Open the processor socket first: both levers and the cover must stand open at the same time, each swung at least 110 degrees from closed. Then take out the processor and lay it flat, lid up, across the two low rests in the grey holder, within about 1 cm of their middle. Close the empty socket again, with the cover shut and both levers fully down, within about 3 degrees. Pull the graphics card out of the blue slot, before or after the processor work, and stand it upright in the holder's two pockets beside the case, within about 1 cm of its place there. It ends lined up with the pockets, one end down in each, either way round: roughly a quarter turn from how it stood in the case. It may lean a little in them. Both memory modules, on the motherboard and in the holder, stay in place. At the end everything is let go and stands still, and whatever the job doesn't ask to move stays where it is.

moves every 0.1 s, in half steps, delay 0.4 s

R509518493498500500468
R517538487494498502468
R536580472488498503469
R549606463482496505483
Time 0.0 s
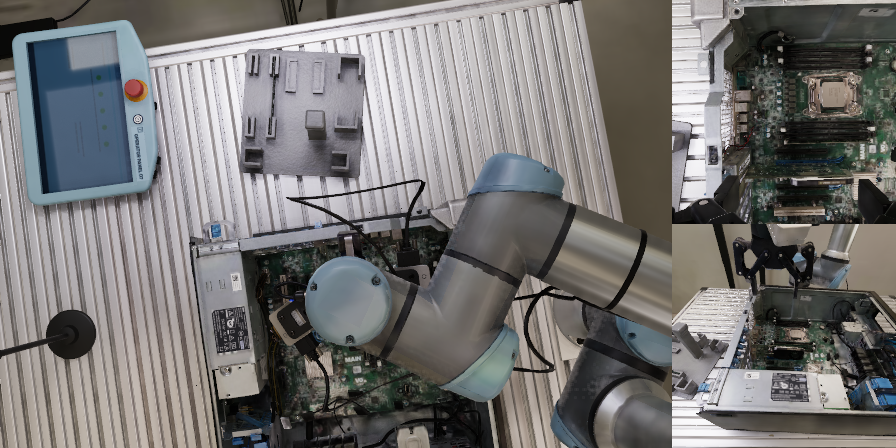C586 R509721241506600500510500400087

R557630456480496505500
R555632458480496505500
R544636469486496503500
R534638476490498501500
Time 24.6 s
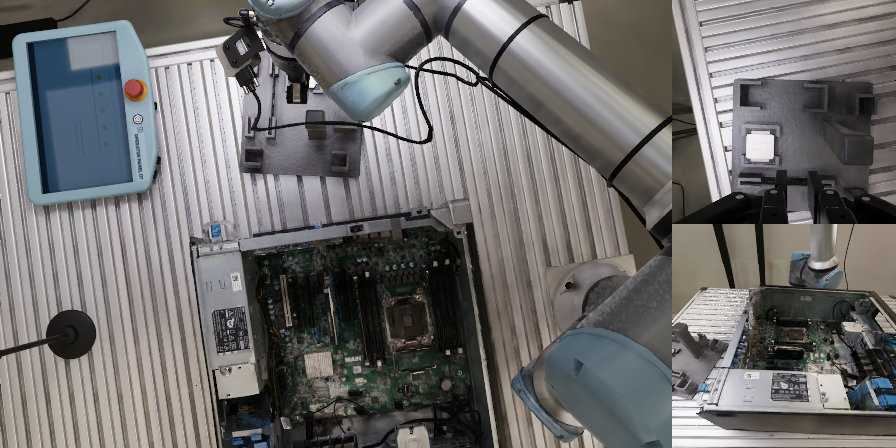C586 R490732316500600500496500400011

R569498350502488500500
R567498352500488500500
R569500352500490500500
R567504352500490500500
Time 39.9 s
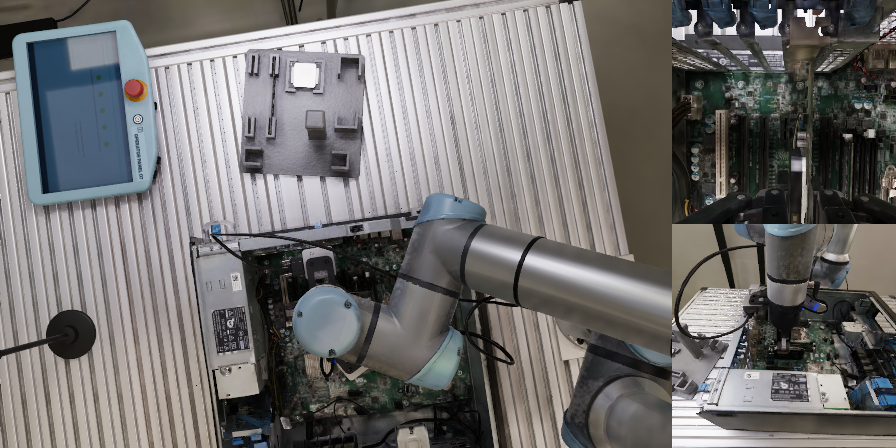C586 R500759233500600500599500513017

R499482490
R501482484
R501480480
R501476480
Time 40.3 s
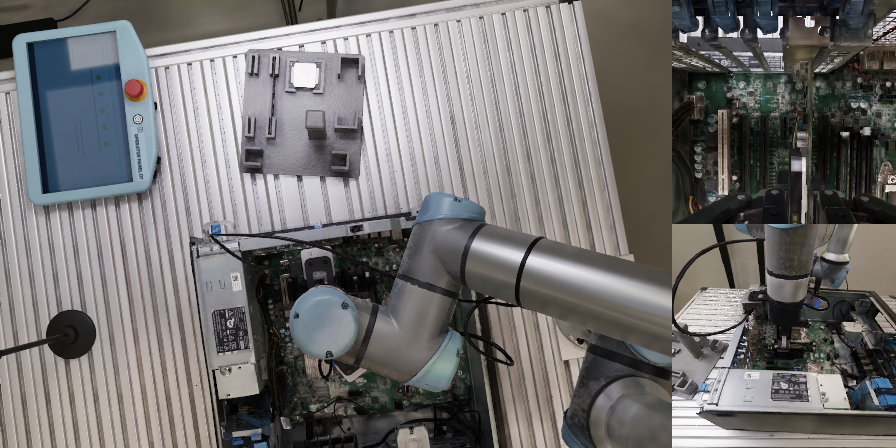C586 R500757233500600500599500513017

R501454484
R501436486
R501412490
R501406488
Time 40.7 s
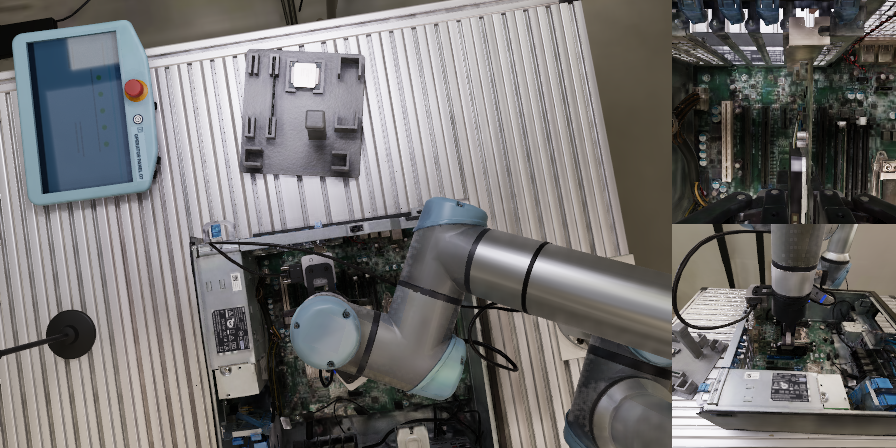C586 R500753231500600500599500513017

R501420490
R501440492
R500472496
R498486498
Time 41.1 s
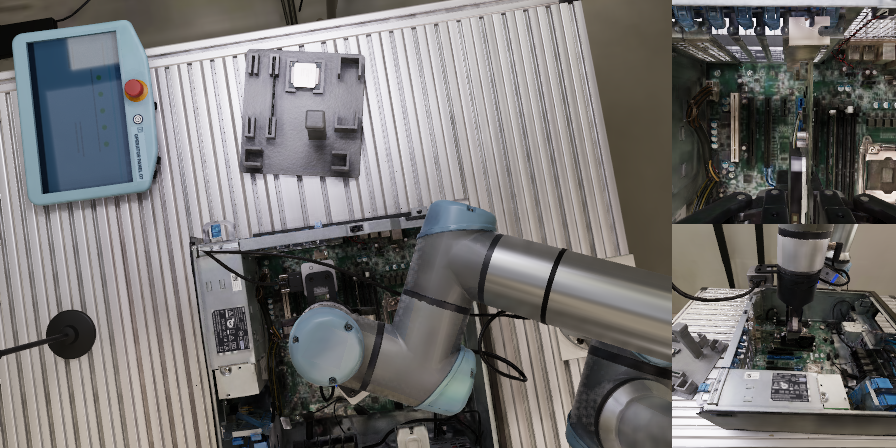C586 R501742228500600500599500513017

hold
hold
R498478500500512502490
R500456502500524502490
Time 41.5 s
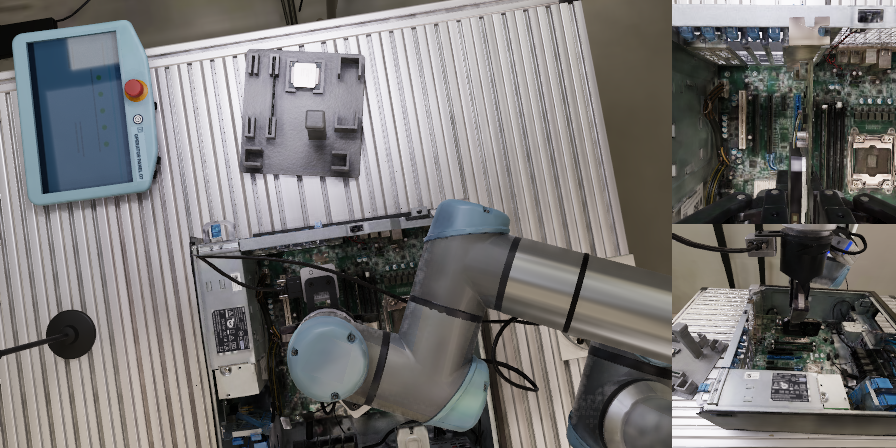C586 R501732227500600500599500513017

R497416514500554500490
R494394524500572500490
R482404559502590500490
R476430587502590498490
R465472626502590496490
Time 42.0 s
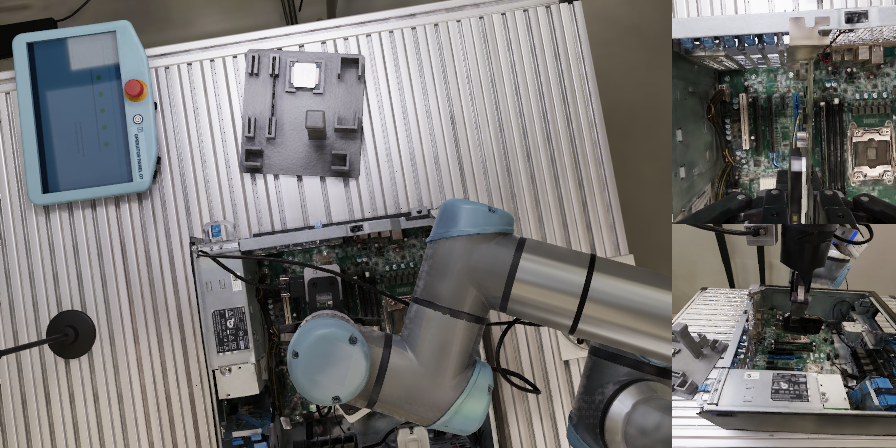C586 R501727227499600500600500503017

R460492640502586496490
R459510650502586498490
R457506647502586498490
R457508647502586498490
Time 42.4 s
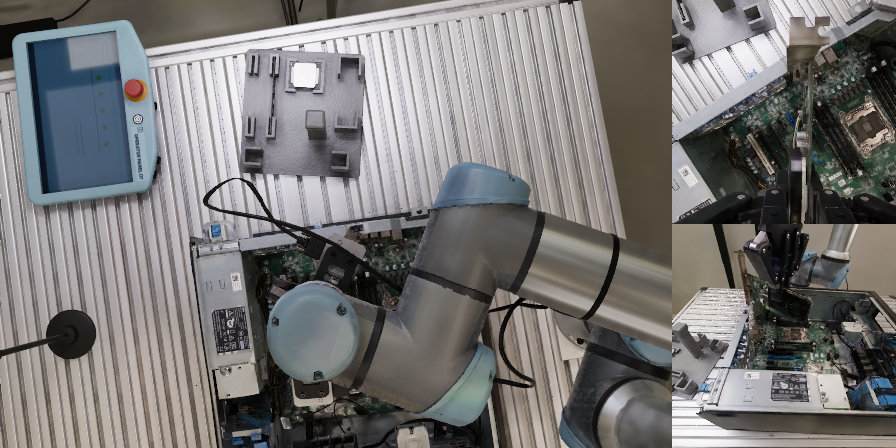C586 R497712238500600501588500452017

R455508647502584496490
R460528642502580496490
R462544636502578496490
R475592594502554498490
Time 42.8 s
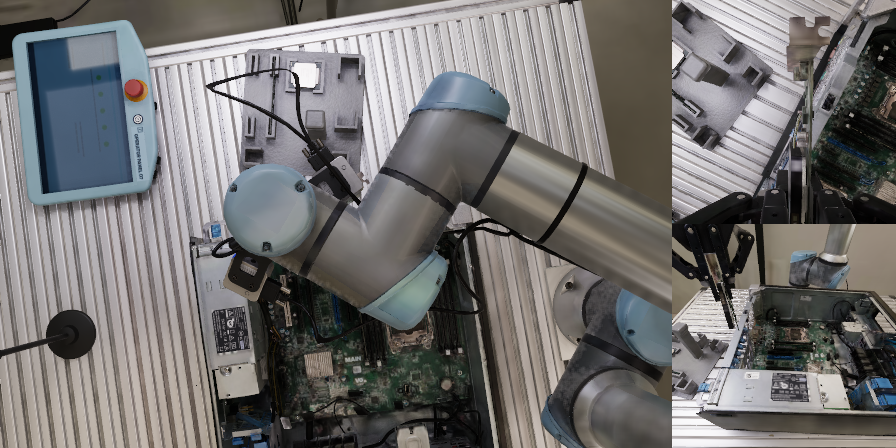C586 R489712264502600501551500414017

R484624557502532498490
R497650516500508498490
R501648508
R504614500
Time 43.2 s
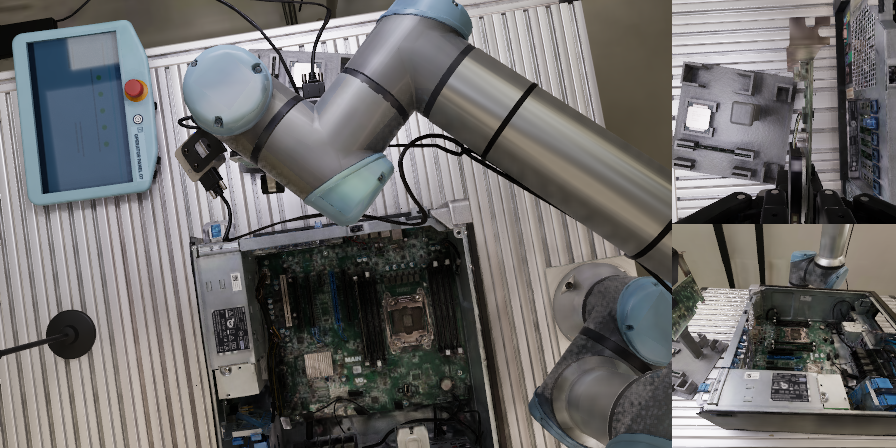C586 R482718289505600501503501400017

R504586500
R502540500
R502520500
hold
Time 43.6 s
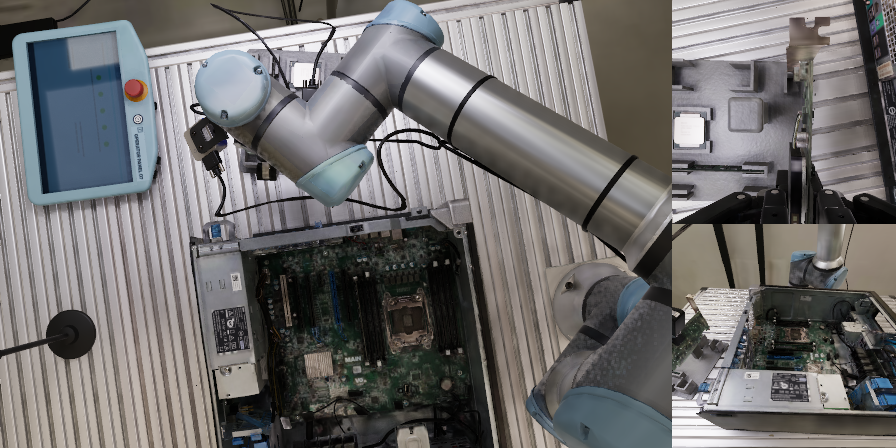C586 R480742294506600501495501400017

hold
R502512500500502502490
R504522500500504504490
R504530498
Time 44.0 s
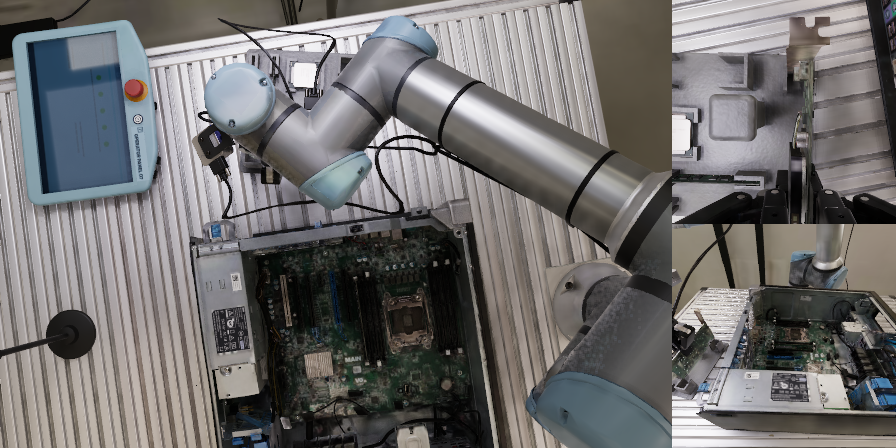C586 R480750294506600501495501400017

R504530500
R502526500
R502524500
R502514500
R502510498
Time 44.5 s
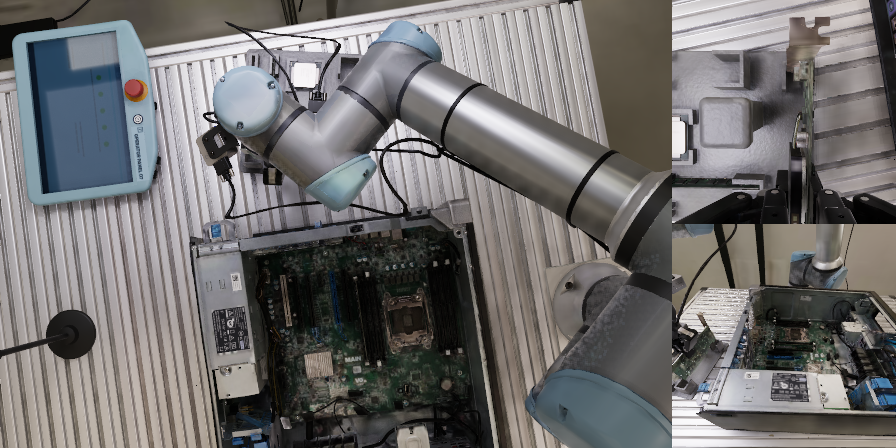C586 R481753294504600501493501400017

R502504498
R502504498
hold
hold
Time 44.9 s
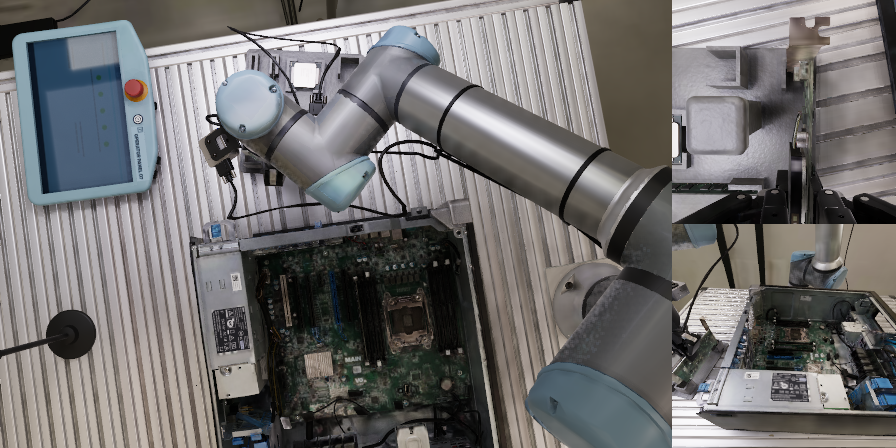C586 R481757294504600501493501400017

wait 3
R500510500
R500518500
R500524500
R500520500
R500516500
R500512500
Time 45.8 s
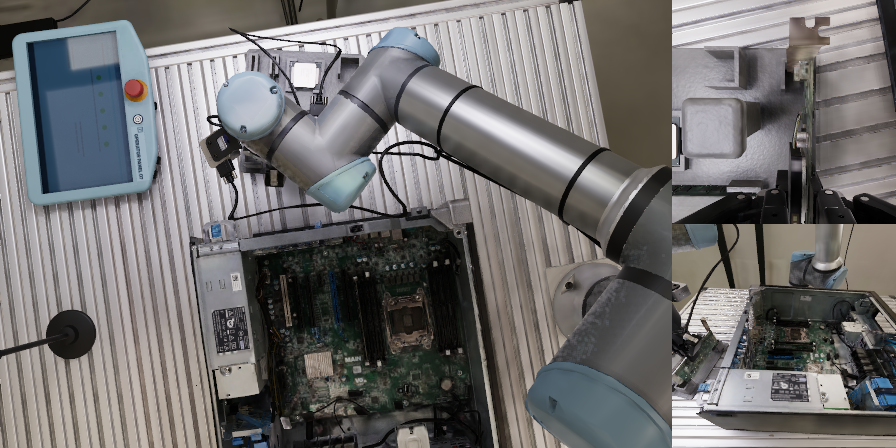C586 R481758294504600501493501400017

R500508500
hold
hold
hold
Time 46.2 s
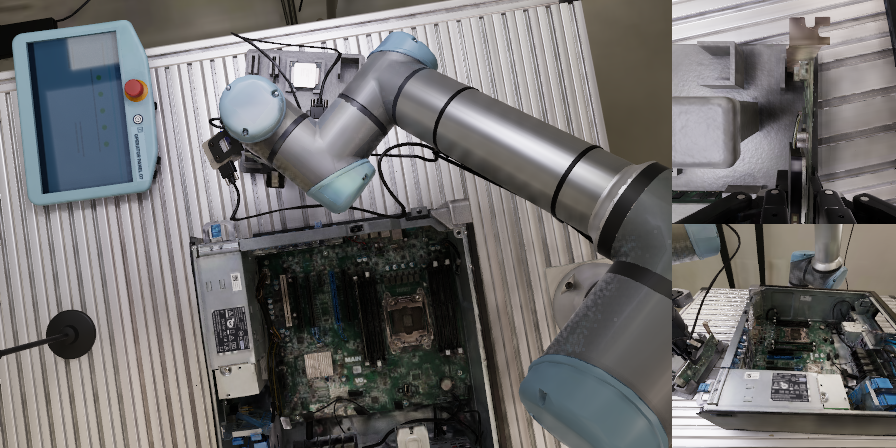C586 R481761294504600501493501400017

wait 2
R500500500500498500519
R500500500500498500519
R500500500500500500519
R500500500500500500511
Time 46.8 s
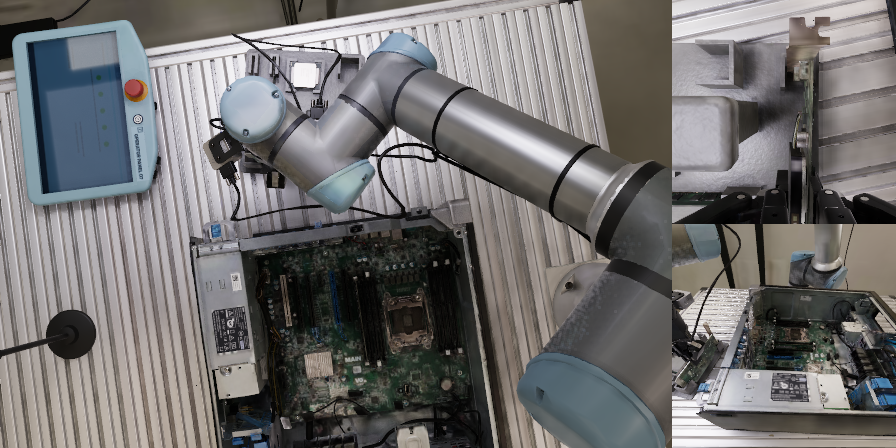C586 R481762294504600501493501400017

R500484500
R500470500
R500430500
R498402502
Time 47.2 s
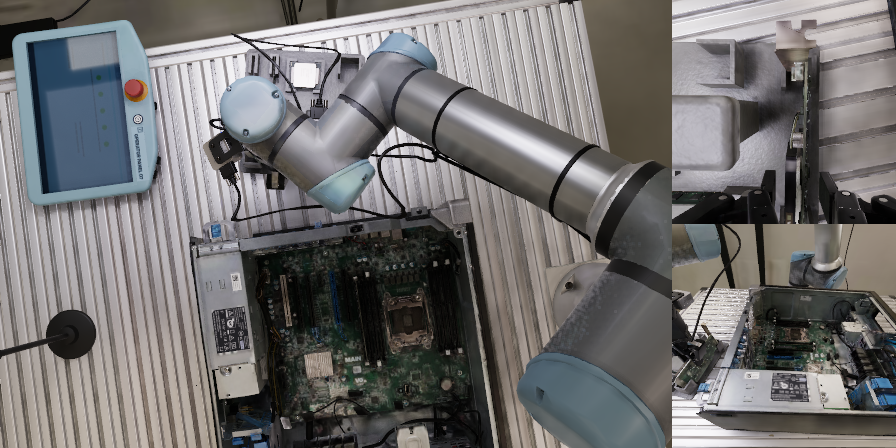C586 R481762294504600501494501400036

R498382502
R498386502
R500410502
R500434502
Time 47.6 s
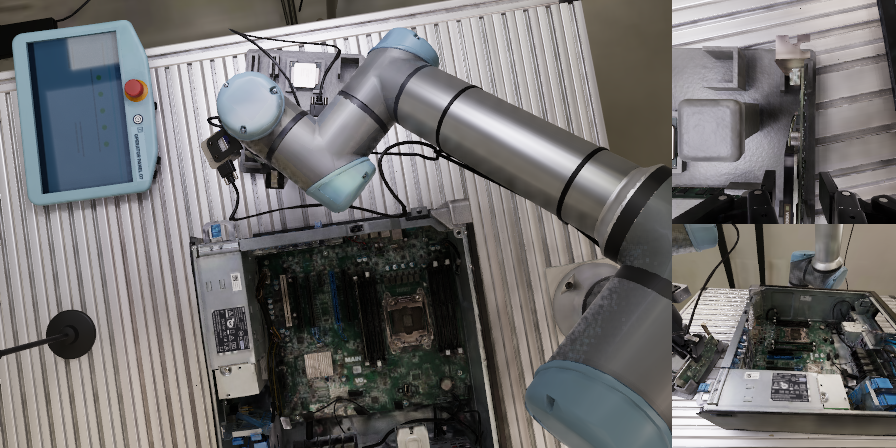C586 R481756293504600501494501400036

R500466502
R500482502
R500494502
R500496502
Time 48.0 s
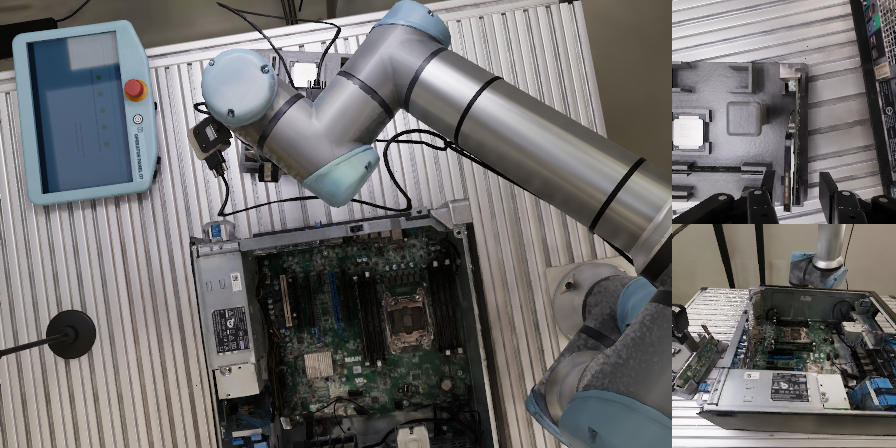C586 R481738293504600501494501400036

R500496502
R500496502
R500496502
R500496502
R500496502
R500496500
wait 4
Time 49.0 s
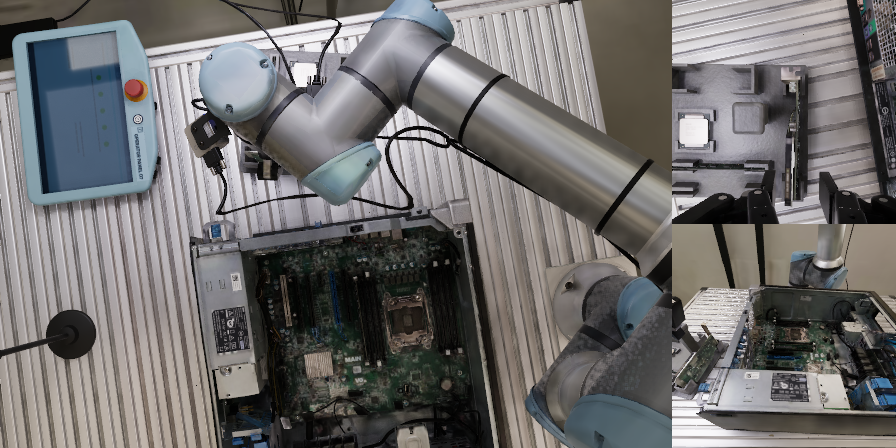C586 R481735294504600501494501400036

hold
hold
hold
hold
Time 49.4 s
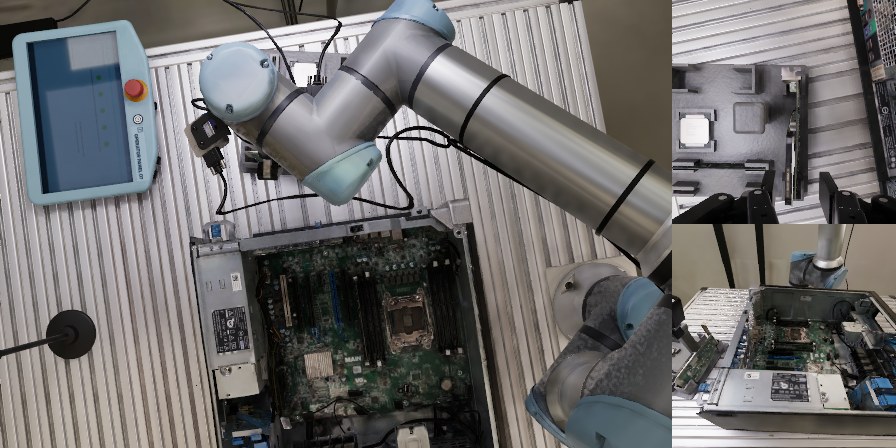C586 R481735294504600501494501400036

hold
hold
hold
hold
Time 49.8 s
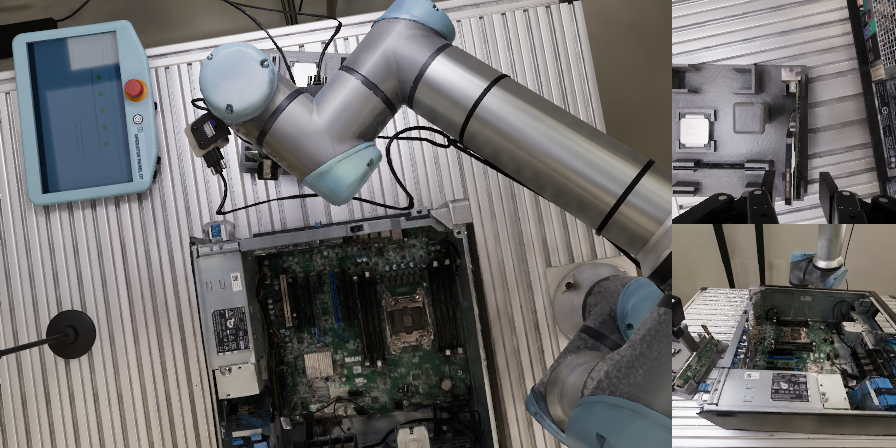C586 R481735294504600501494501400036

hold
hold
hold
hold
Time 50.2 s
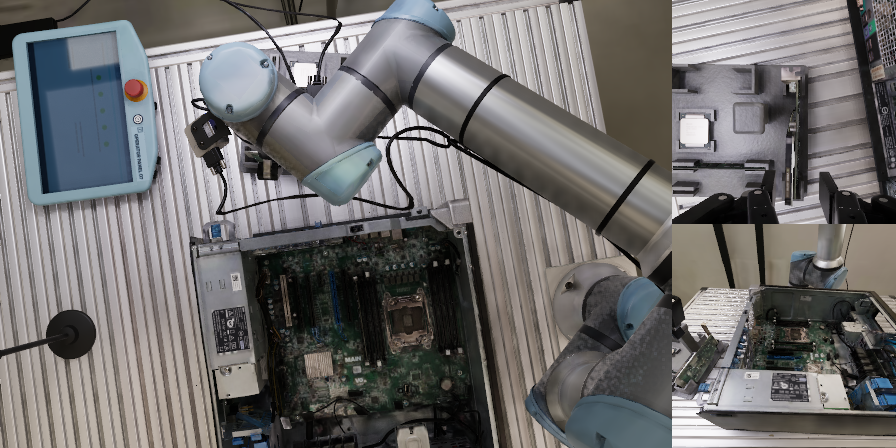C586 R481735294504600501494501400036

done
